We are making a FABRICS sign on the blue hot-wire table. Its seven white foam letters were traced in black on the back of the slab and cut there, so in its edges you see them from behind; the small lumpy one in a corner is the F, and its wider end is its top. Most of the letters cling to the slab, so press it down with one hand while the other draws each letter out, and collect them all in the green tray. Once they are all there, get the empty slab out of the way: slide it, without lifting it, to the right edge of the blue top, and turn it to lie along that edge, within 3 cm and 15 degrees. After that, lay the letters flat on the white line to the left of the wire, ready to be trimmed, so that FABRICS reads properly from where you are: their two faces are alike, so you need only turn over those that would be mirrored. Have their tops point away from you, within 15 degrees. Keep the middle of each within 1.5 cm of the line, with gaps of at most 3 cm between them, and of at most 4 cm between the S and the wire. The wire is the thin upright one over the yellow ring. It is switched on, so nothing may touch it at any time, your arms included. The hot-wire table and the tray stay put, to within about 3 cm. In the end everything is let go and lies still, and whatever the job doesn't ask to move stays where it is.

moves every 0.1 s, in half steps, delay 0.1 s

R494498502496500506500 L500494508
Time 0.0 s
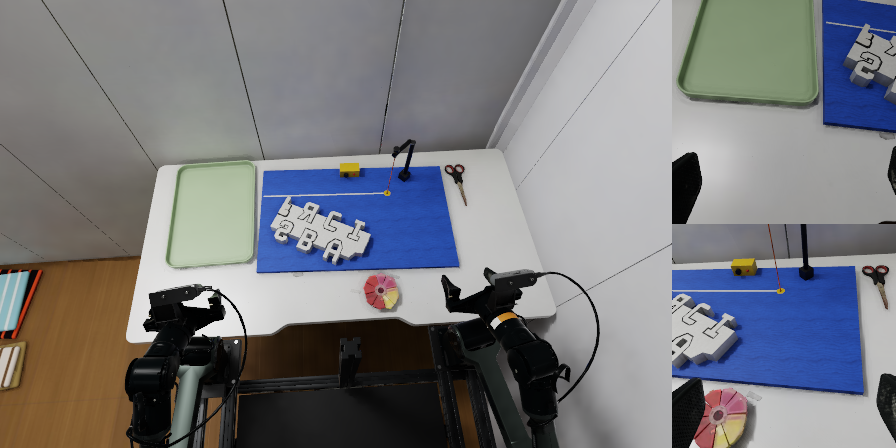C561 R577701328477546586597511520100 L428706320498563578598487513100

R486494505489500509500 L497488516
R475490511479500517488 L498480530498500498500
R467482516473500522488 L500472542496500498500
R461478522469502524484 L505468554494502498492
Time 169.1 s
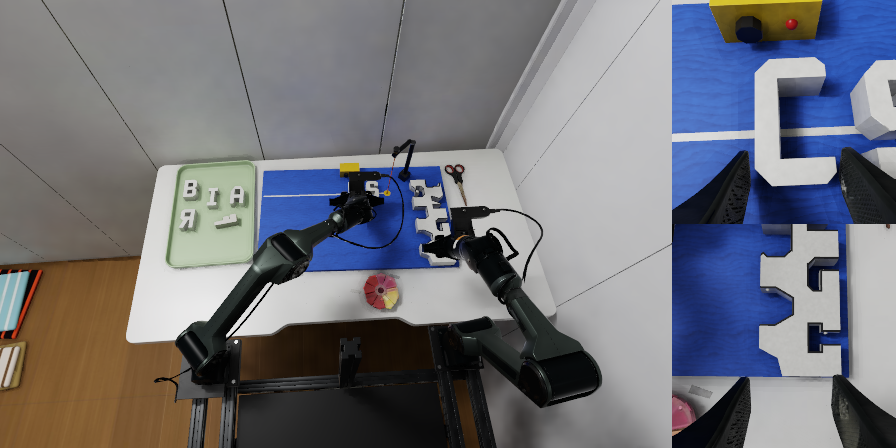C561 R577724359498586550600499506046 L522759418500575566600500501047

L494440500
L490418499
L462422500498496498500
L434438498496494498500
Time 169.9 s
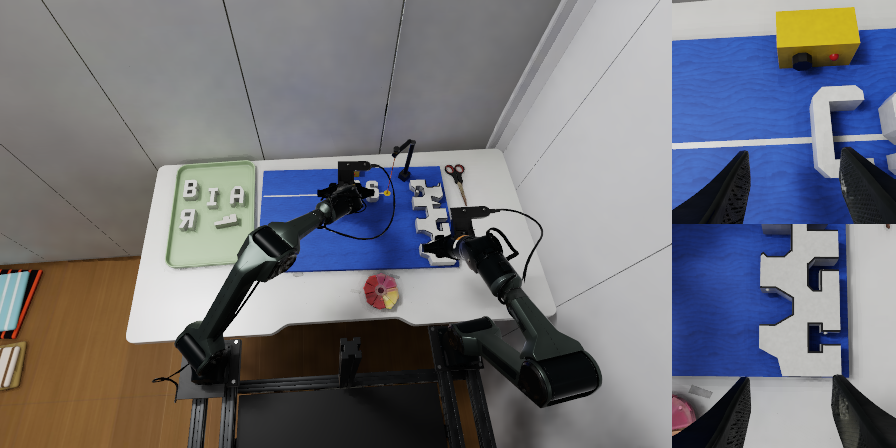C561 R577724359498586550600499506046 L510747416498578563600502501047

L414482503498496496500
L410482505
L408484505498498496500
L430484504
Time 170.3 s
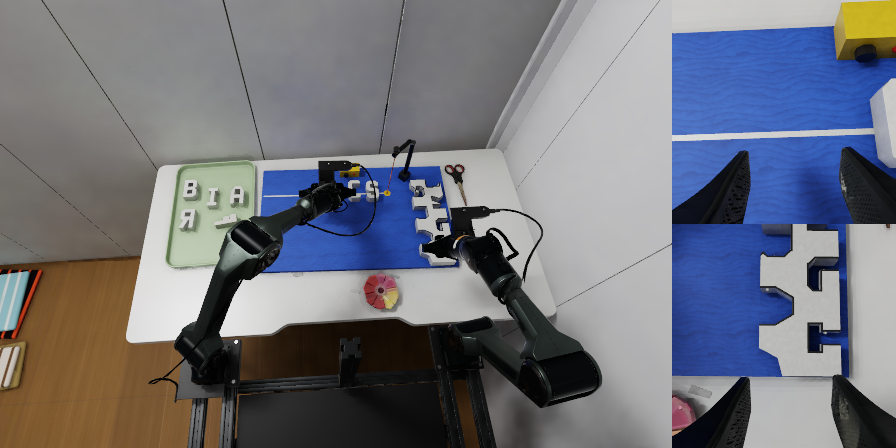C561 R577724359498586550600499506046 L496746416498579561600501503047

L430486504
L424488501498498498500
L416490497
L430488500
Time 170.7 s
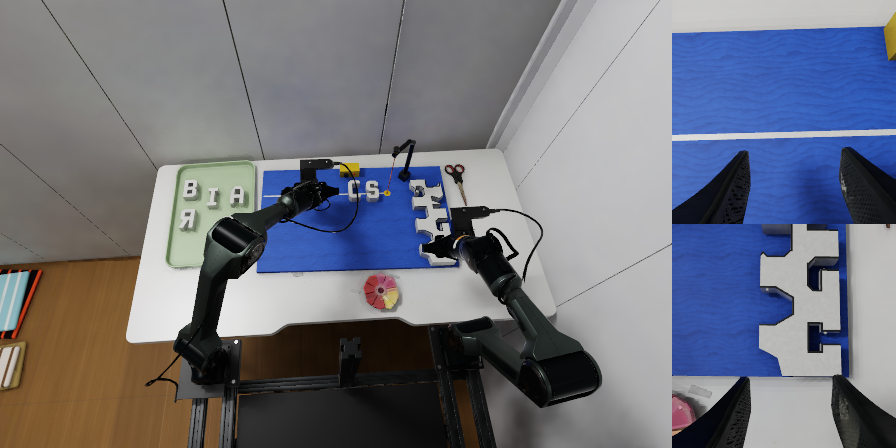C561 R577724359498586550600499506046 L484745416498580560600501503047

L428490500498496498500
L422490499
L414492497496498498500
L430492498
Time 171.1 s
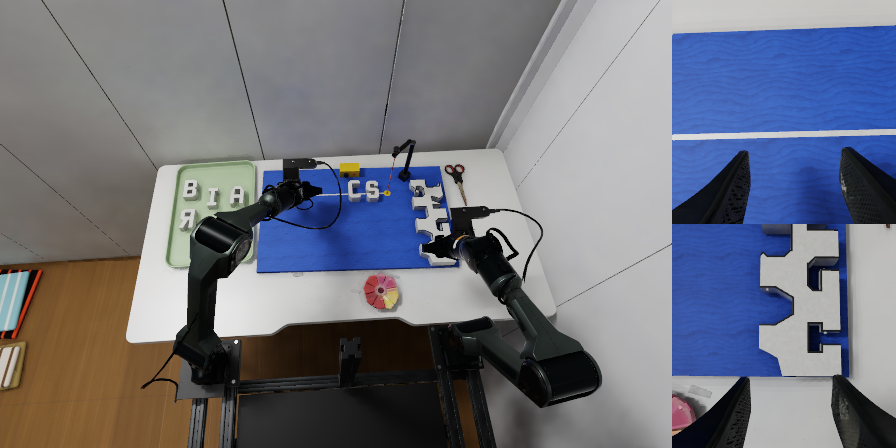C561 R577724359498586550600499506046 L472745416497581559600502503047

L428494498
L424496497498498496500
L416496497
L430494498498496496500
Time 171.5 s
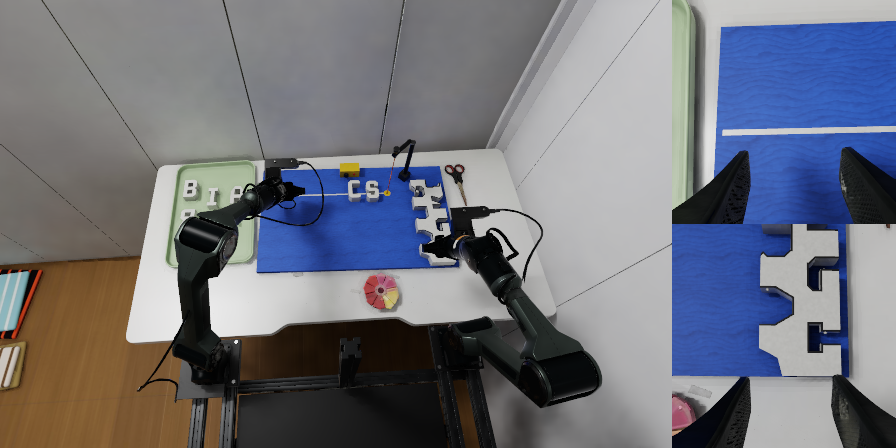C561 R577724359498586550600499506046 L459745415497582557600502503047

L430496498498496498504
L426496498498496498505
L416498497
L430496498
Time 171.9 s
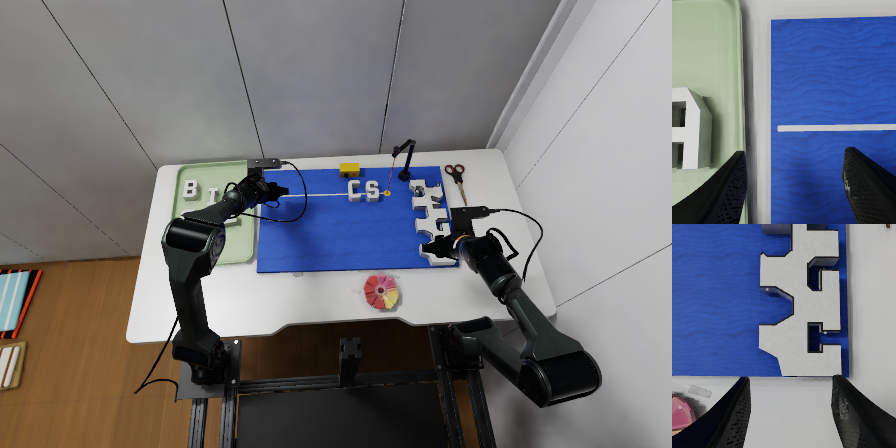C561 R577724359498586550600499506046 L447746415496583555600502504051

L430498498498496496500
L426498498
L418498497498498496500
L430498496
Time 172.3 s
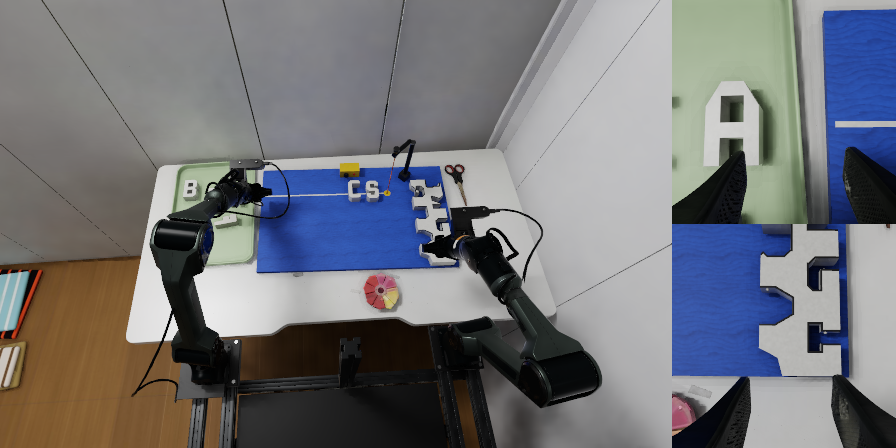C561 R577724359498586550600499506046 L435747414496585553600501505051

L430500498
L424500497500496498500
L418500499
L436500498
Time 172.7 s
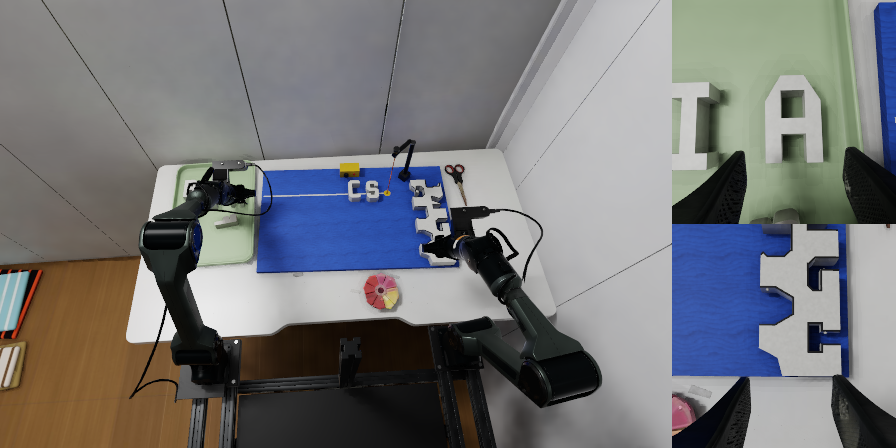C561 R577724359498586550600499506046 L423748414496586552600501505051

L444504499498496498500
L450508499
L454510499
L456510497
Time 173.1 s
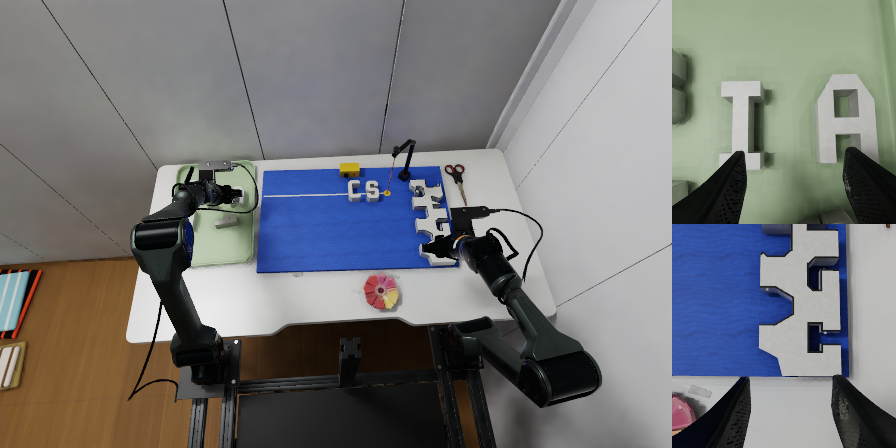C561 R577724359498586550600499506046 L415749413496586551600501505051

L464508498496496498500
L478506499
L482506499
L482506499
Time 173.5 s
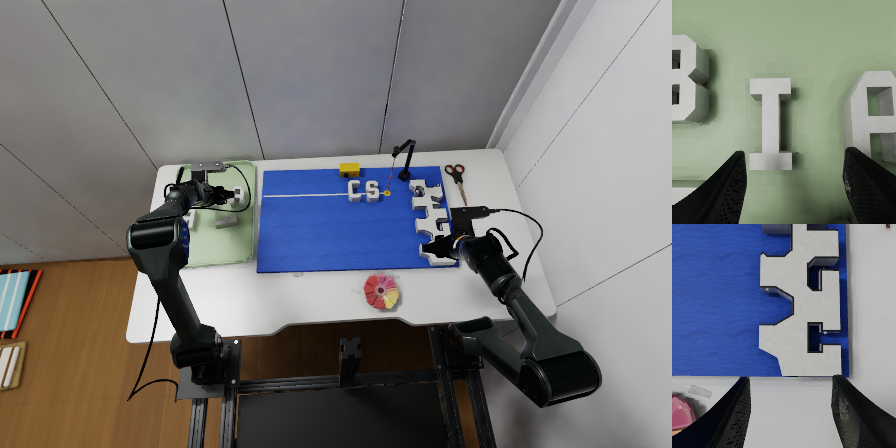C561 R577724359498586550600499506046 L411749413496586551600501506051

L478506499
L478506497
L478508497496496498500
L482506499496496498500
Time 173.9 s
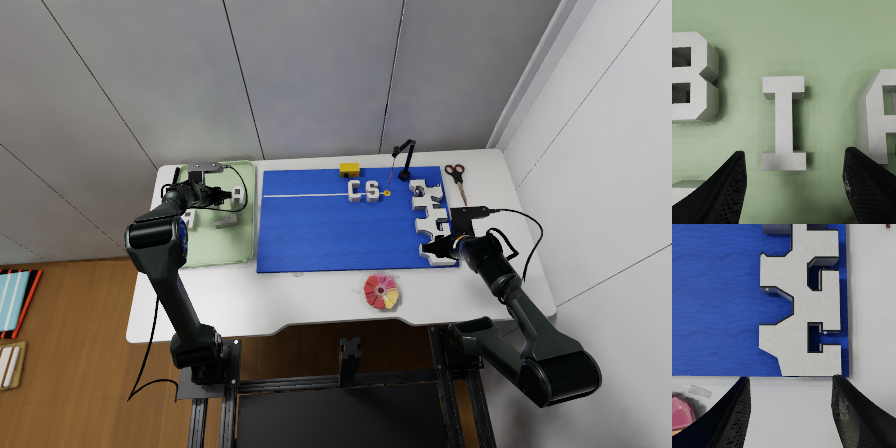C561 R577724359498586550600499506046 L408750413496586550600502505051

L488504499498496496500
L490502497
L494502498
L494502498
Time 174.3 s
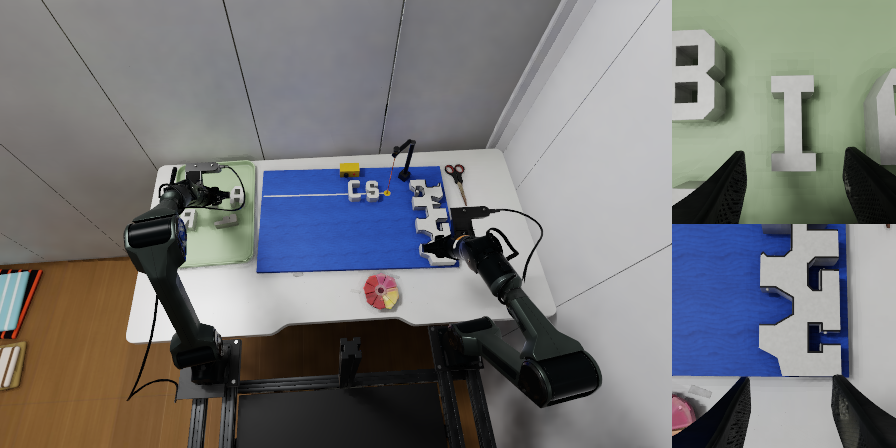C561 R577724359498586550600499506046 L407751413496587550600502505051

L496502498
L496502498
L496502498
hold
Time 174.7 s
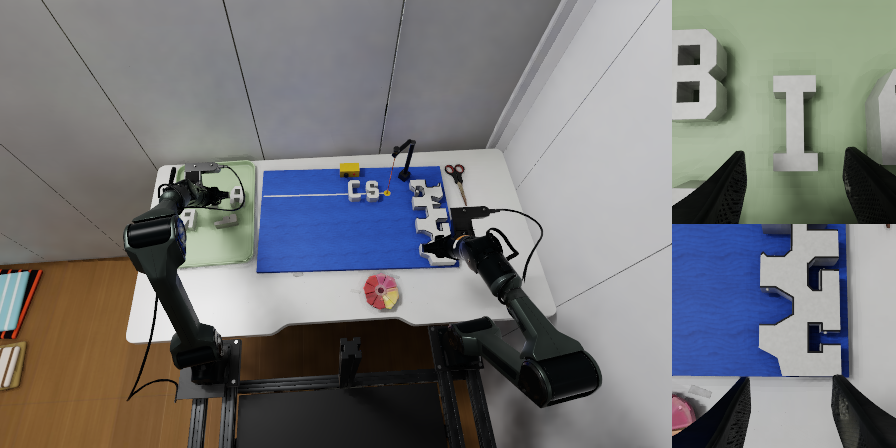C561 R577724359498586550600499506046 L407751413496587550600501507051

hold
hold
hold
L500514500
L502530500500502500500
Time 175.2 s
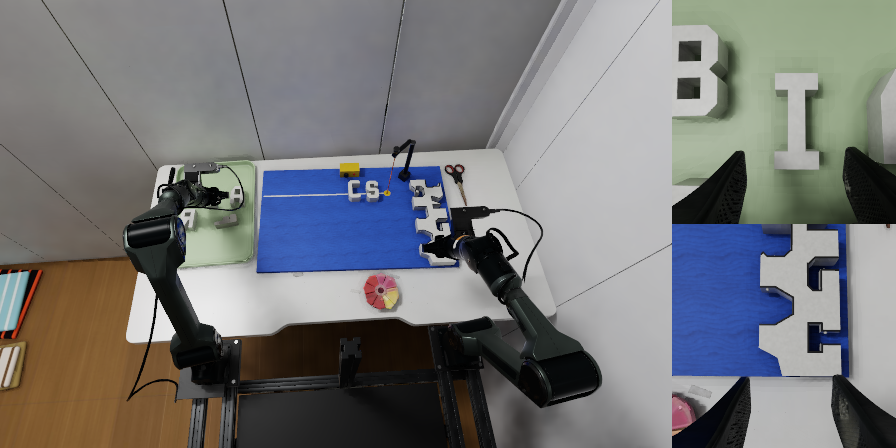C561 R577724359498586550600499506046 L407751413497587549600500507051

L502548502500504502500
L500558504502506502500
L500552502
L498540500
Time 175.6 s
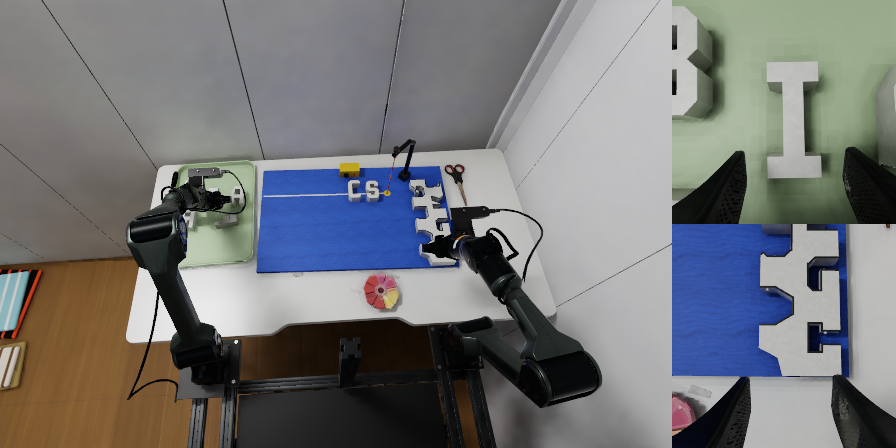C561 R577724359498586550600499506046 L408760413499587548600500504051

L498520500
L496508500
L496504500502500502492
L496502500500500502492
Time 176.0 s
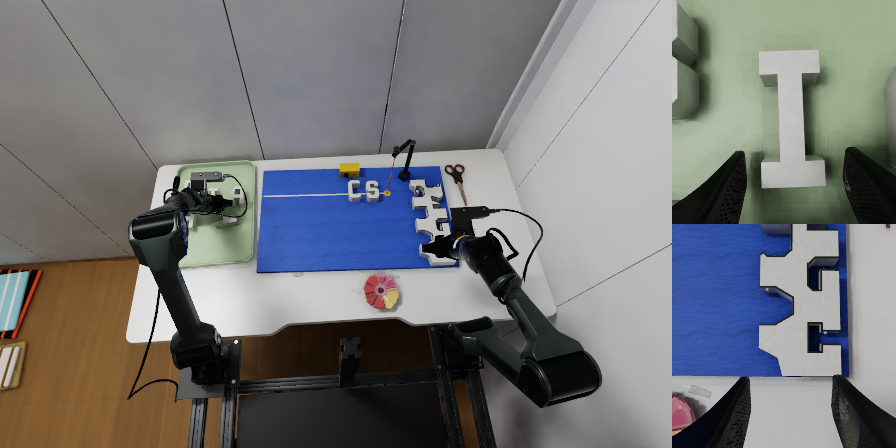C561 R577724359498586550600499506046 L408762414499587549600499504049

L496502498500500502495
hold
hold
hold
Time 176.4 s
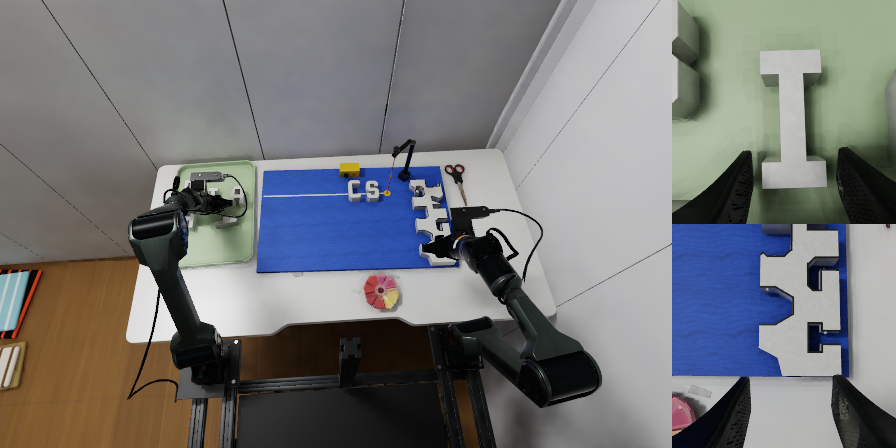C561 R577724359498586550600499506046 L408762414499587549600499504044

L498502500500500502483
L500502500500500500483
L500500500500500500492
hold
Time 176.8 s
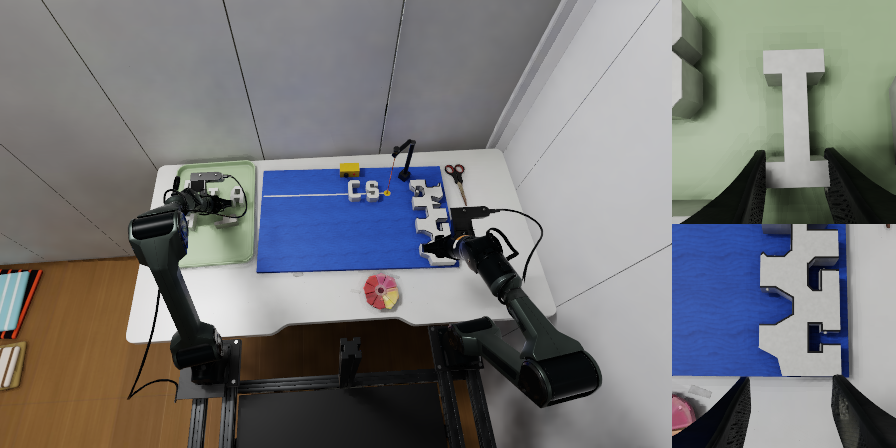C561 R577724359498586550600499506046 L407762414498587549600500504030

hold
hold
L502500500500500500480
L502498500500500500480
L502472498500500500481
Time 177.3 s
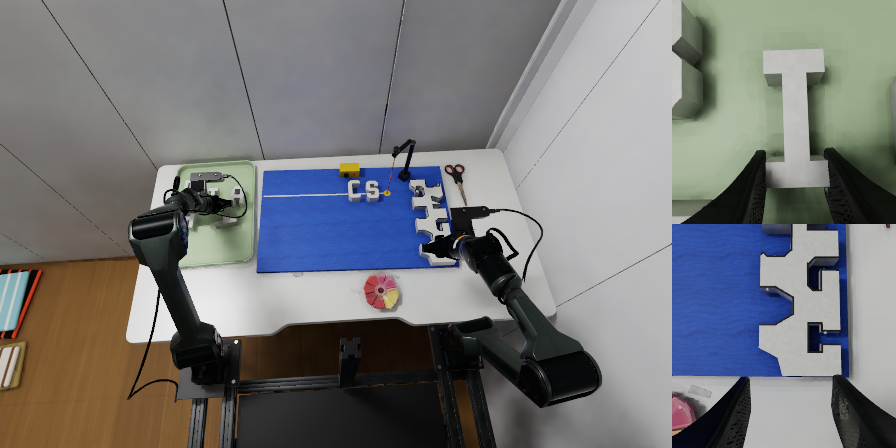C561 R577724359498586550600499506046 L407762414498587549600500504030

L502448498
L502434498
L502426500
L502446504
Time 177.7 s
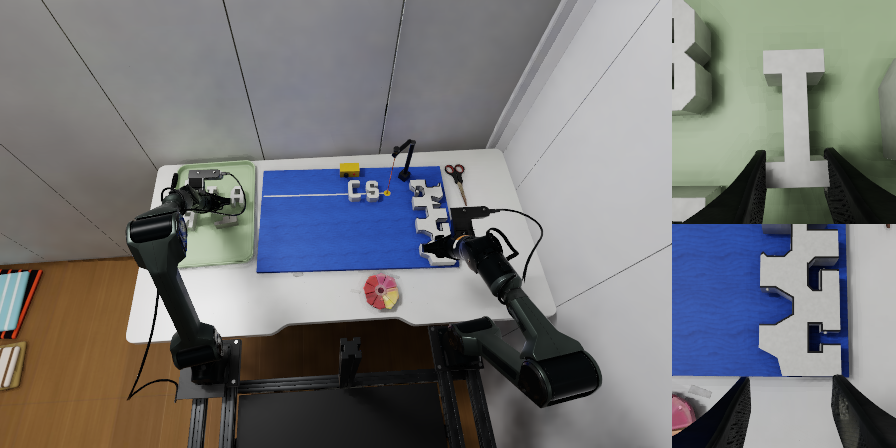C561 R577724359498586550600499506046 L407756412498588548600500504030

L500464506
L500476506
L502480506
L500480506
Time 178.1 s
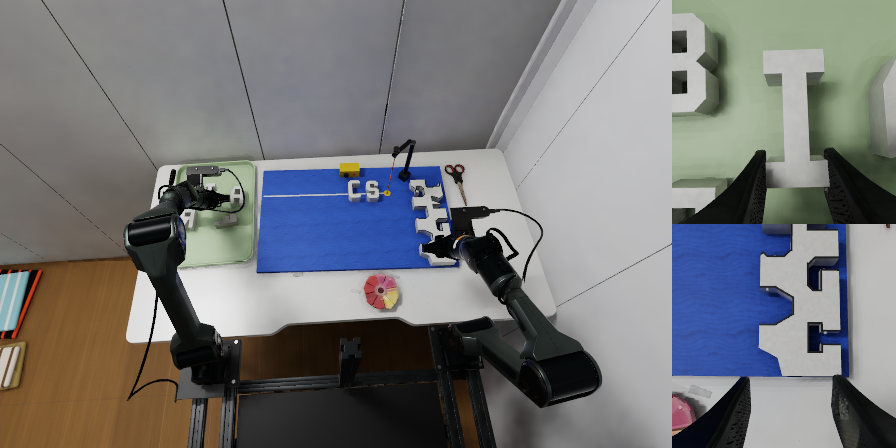C561 R577724359498586550600499506046 L407754412498588548600500504030

L500480508
L500482508
L500490504
L500496500
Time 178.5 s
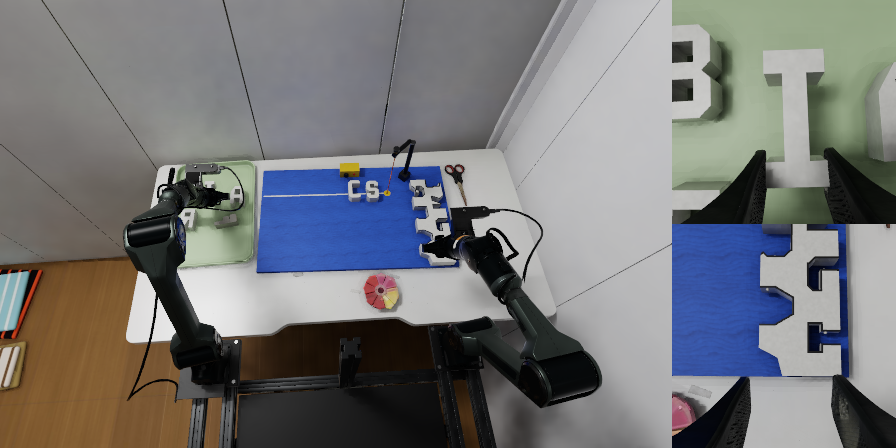C561 R577724359498586550600499506046 L407751413498587549600500504030

hold
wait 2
L518496501
L536492500
L562490502
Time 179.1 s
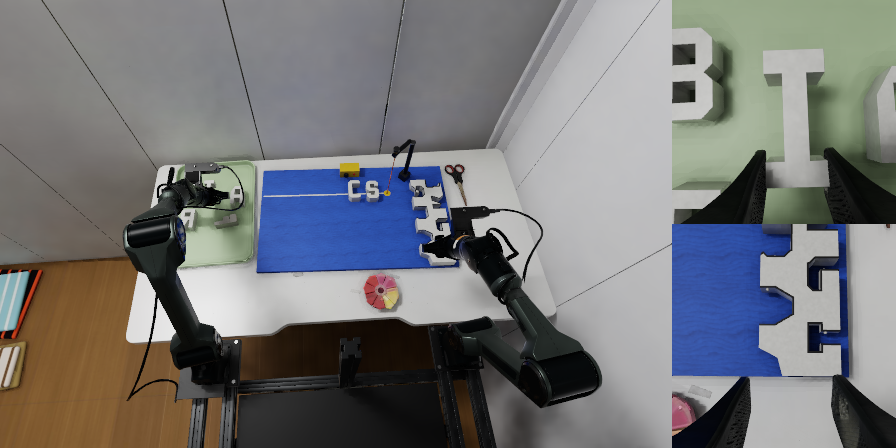C561 R577724359498586550600499506046 L408750414497587549600500505030

L582490501
L576494497498502498490
L578496497
L580496497
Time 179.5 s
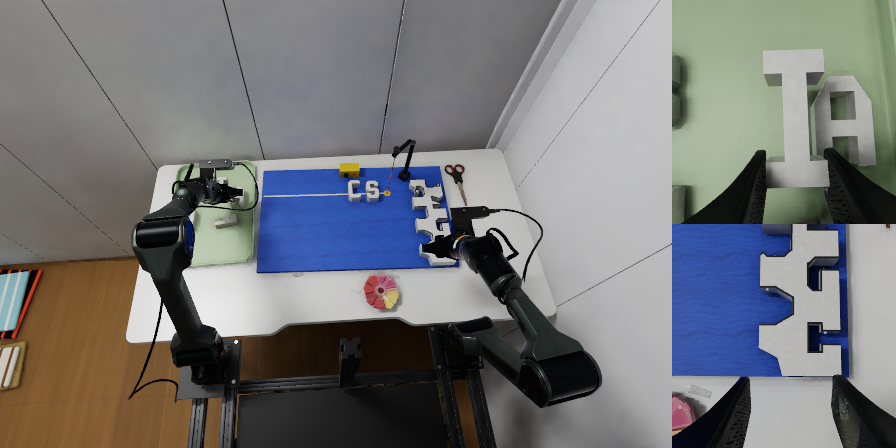C561 R577724359498586550600499506046 L420748415498587550600500504030

L590498495
L562500496
L562498498
L570496498498500498490
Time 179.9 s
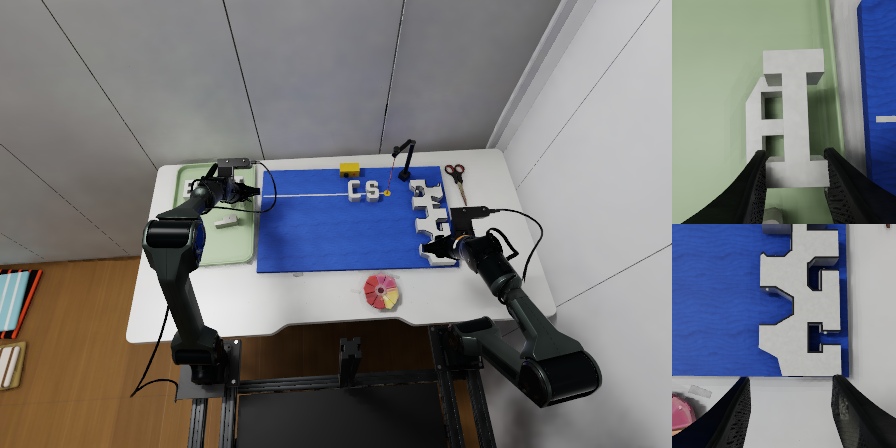C561 R577724359498586550600499506046 L432747414498587549600500504030

L584494501
L568494502
L568496502
L574502502
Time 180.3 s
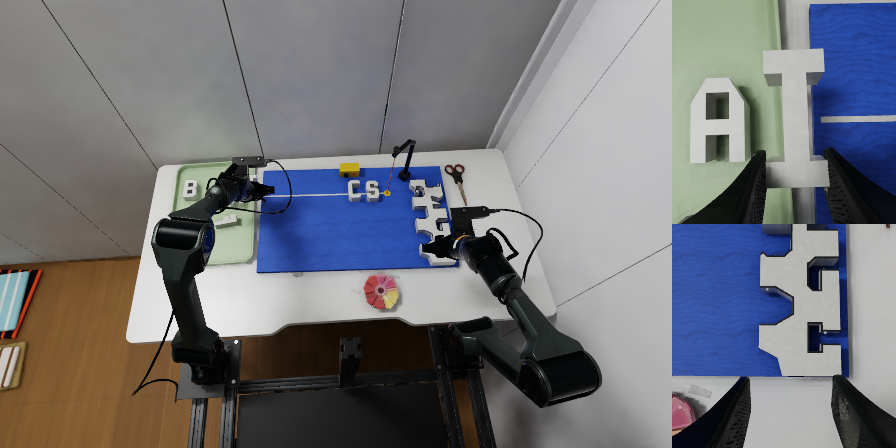C561 R577724359498586550600499506046 L443745414499587549600499504030

L586502501498502498490
L568508500
L568512498
L572512500
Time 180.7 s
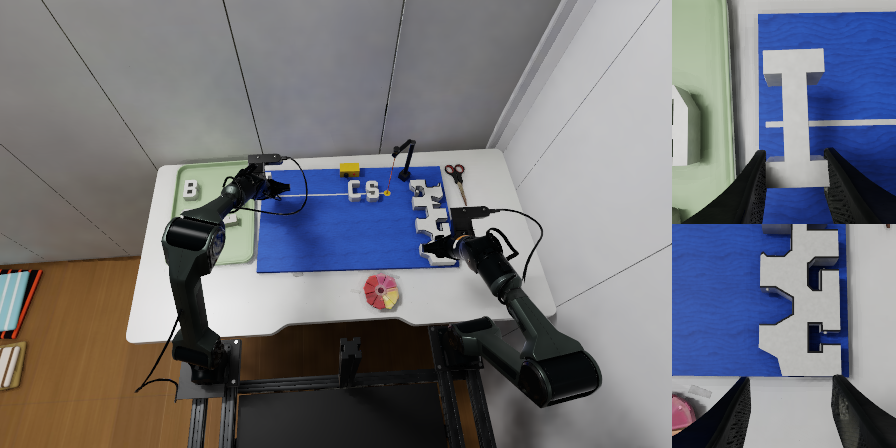C561 R577724359498586550600499506046 L455744415500587550600498503030

L586512499
L568512498
L568514498
L572514498
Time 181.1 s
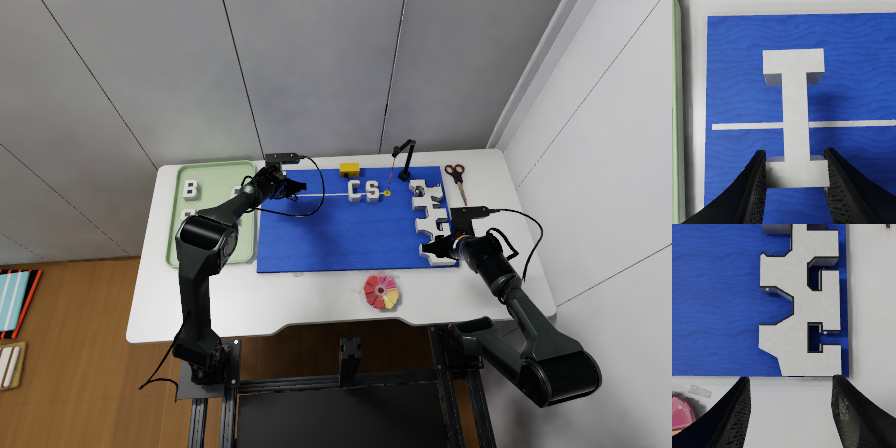C561 R577724359498586550600499506046 L467744416500587549600498503030

L584514499
L566514498
L566514498498502500490
L572516498
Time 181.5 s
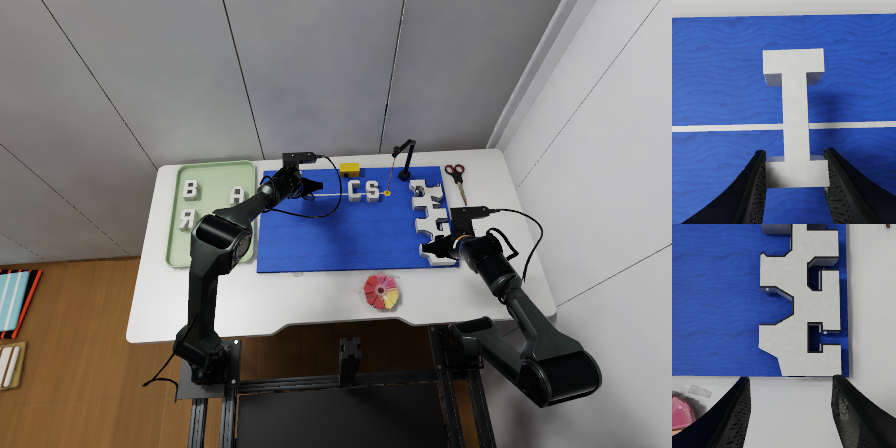C561 R577724359498586550600499506046 L478744416500587550600498503030

L584516499
L566516496
L566518494
L570518496
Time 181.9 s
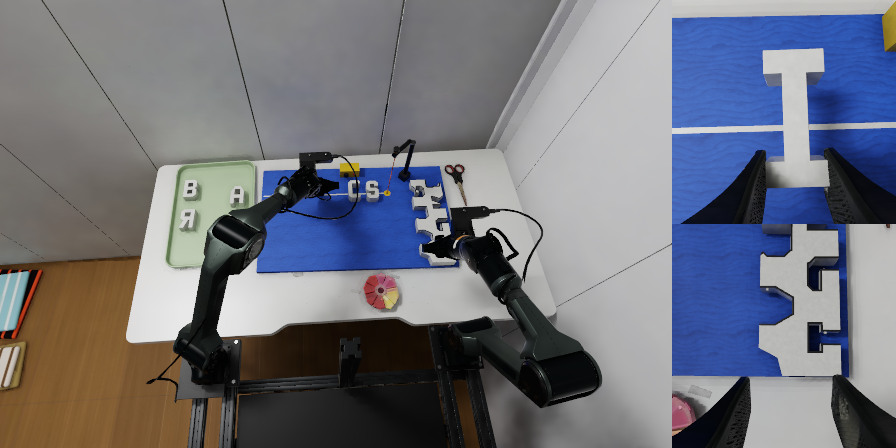C561 R577724359498586550600499506046 L490744417501587550600498503030

L574518498496502502490
L580522497
L576524495
L557524491
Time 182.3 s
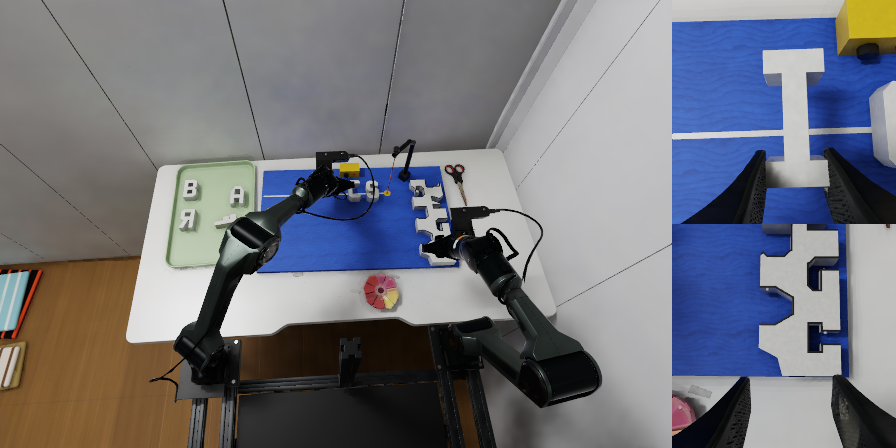C561 R577724359498586550600499506046 L502745418501587550600499502030

L541536490496500500490
L528546494
L520540495
L514542495
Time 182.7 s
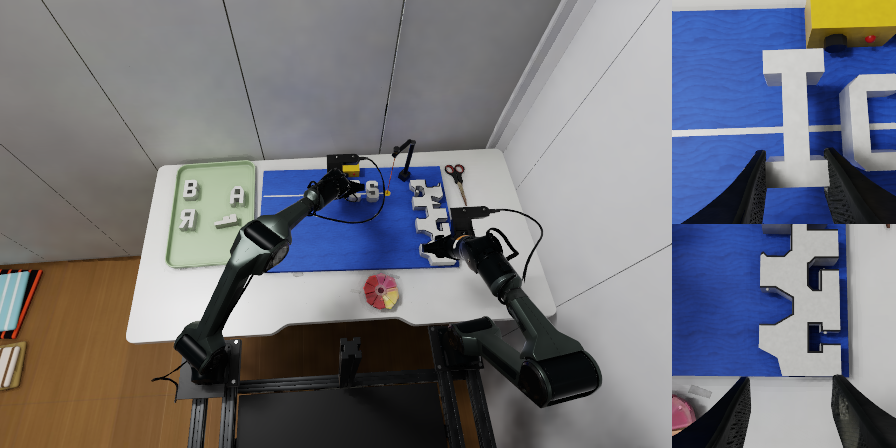C561 R577724359498586550600499506046 L507750418500587549600498502030

L512540495
L510538497
L510538497
L508532496
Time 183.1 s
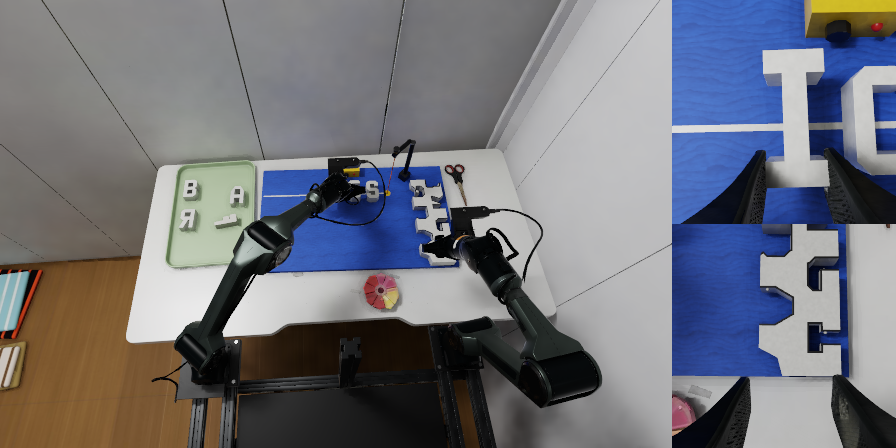C561 R577724359498586550600499506046 L508753418501587549600498503030

L506532496
L506532496
L506534494
L506532494
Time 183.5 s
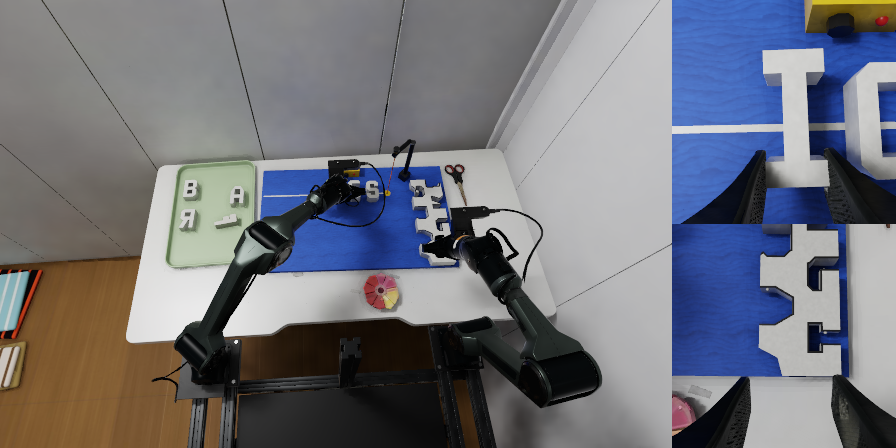C561 R577724359498586550600499506046 L508755418501587549600497503030

L506530494
L506526496
L506524494
L506522494
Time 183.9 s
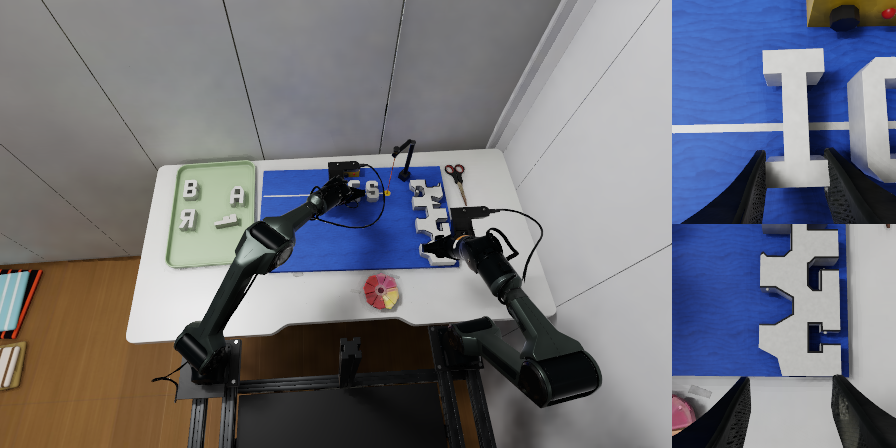C561 R577724359498586550600499506046 L508757418501587549600498503030

L506520494
L506518494
L506518494
L504516494
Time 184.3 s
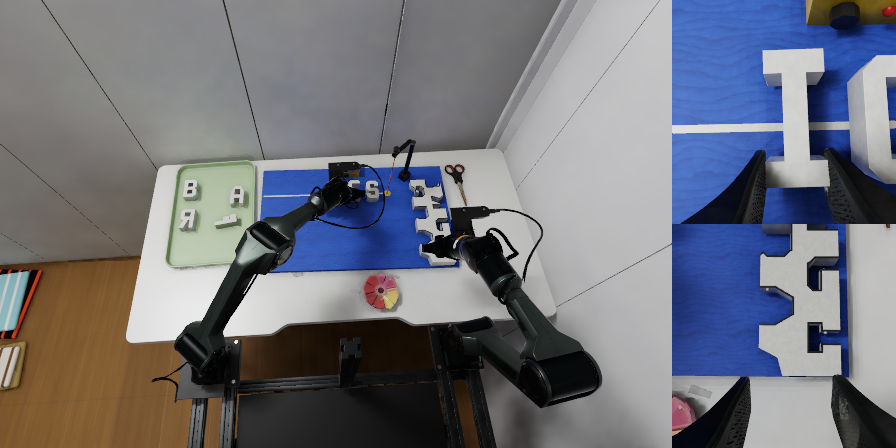C561 R577724359498586550600499506046 L508758417501587549600498503030

L502510496
L502504498500502500514
L500502500500500500509
L500502500498500500506
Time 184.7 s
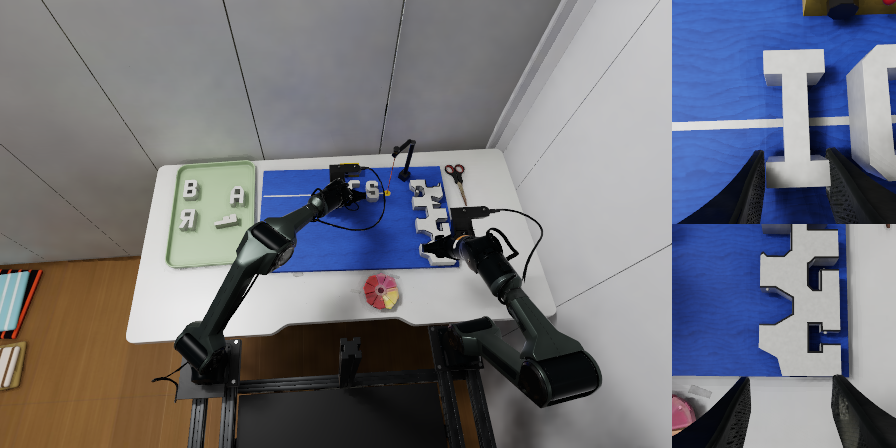C561 R577724359498586550600499506046 L508759417501587549600498502039

hold
hold
hold
L500496500
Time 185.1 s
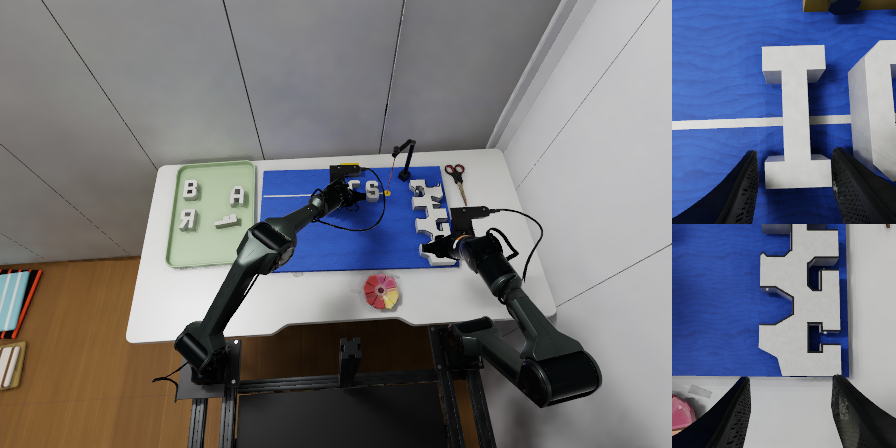C561 R577724359498586550600499506046 L509759417501587549600498502039

hold
hold
hold
hold
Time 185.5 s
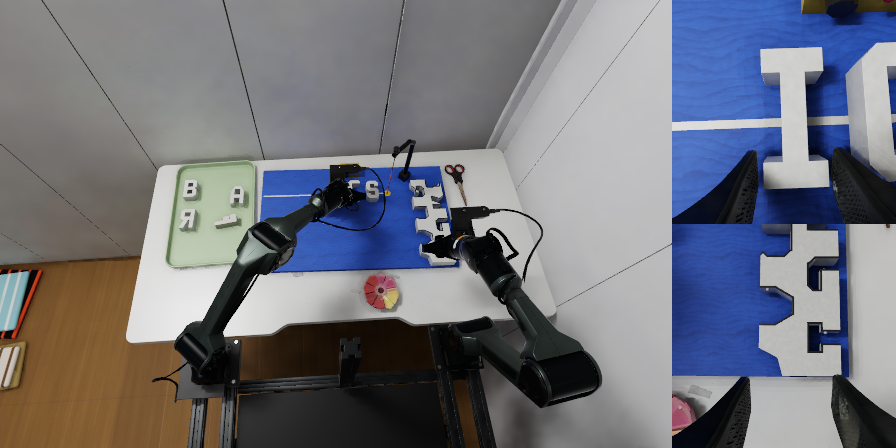C561 R577724359498586550600499506046 L509759417501588548600498502039

hold
L498482502
L498464500
L494440500
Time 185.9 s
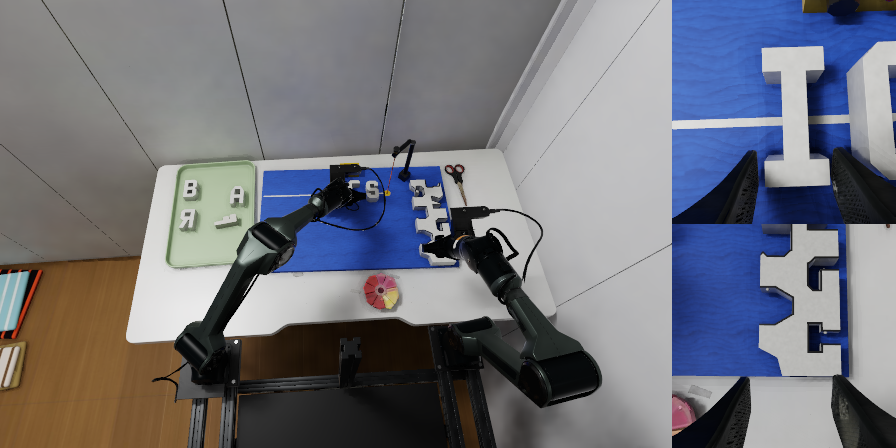C561 R577724359498586550600499506046 L508759417500588547600499502039

L492420500
L466426500500500498500
L440442498498500498500
L418466495496500500505
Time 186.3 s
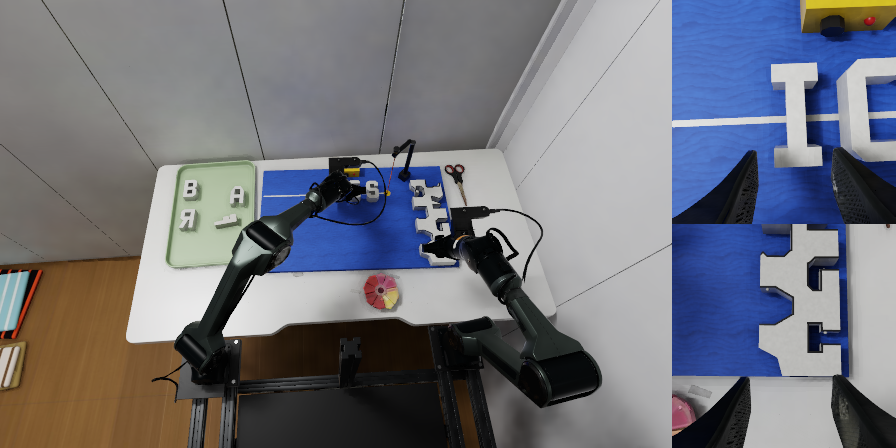C561 R577724359498586550600499506046 L505748416501588547600499501039

L408482497496498500505
L420486497498500500500
L424486497498500498500
L422486497
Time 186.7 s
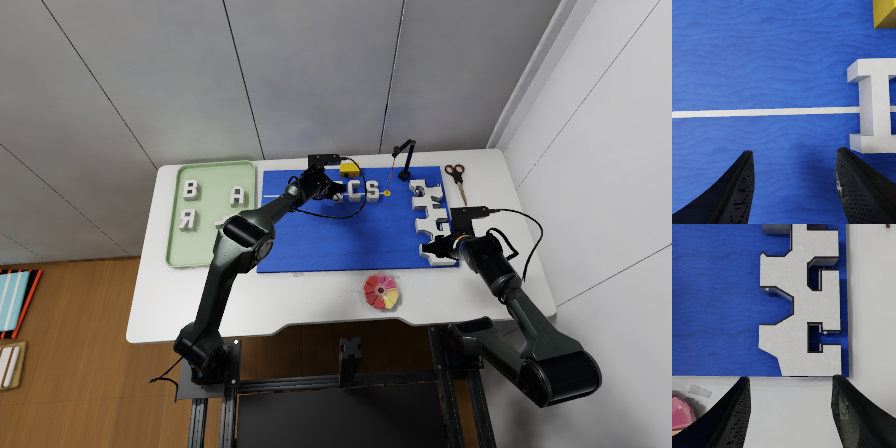C561 R577724359498586550600499506046 L490746414498590543600501503043

L418488495498502498500
L444490499
L442490499500502498507
L434490496500500498507
